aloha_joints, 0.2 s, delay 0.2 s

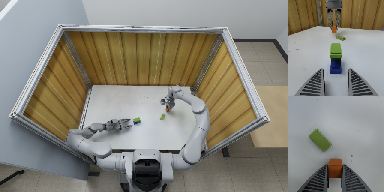R joints 28 -33 -130 -73 27 -13 58, 572 -227 61, -1 -1 -100, 95 30 -1, 32. L joints 6 64 133 -76 -65 -51 -30, 429 144 38, 31 -87 -38, -94 -34 0, 56. Camera -135 21 1416, 53 -1 -85, 1 -100 1
[0.105, 1.124, 2.323, -1.333, -1.127, -0.883, -0.531, 0.47, 0.485, -0.568, -2.265, -1.272, 0.468, -0.227, 1.016, 0.27]

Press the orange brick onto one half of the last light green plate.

[0.105, 1.124, 2.323, -1.333, -1.127, -0.883, -0.531, 0.49, 0.547, -0.599, -2.318, -1.422, 0.327, -0.040, 0.984, 0.00]
